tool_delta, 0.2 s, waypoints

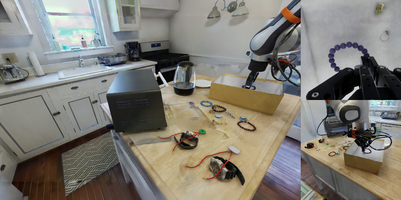R 555 299 656, 1 99 13, -73 10 -67, 9. Camera 382, -3 47 88, 100 6 0

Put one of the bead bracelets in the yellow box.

R497498508500497499523
